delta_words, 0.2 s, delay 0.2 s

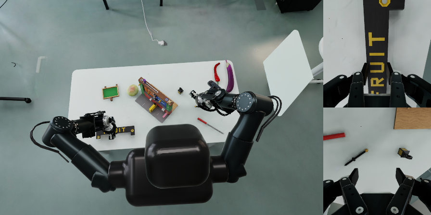R 209 1060 397, -3 94 33, -75 -24 61, 75. L -303 1167 235, 3 100 3, 9 3 -100, 37. Camera 1214, -1 95 31, 100 1 0

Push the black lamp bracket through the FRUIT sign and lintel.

R right 0 tipaway 0 L right 28 up 44 away 27 tipaway 11 cw 7 tipright 7 close 37
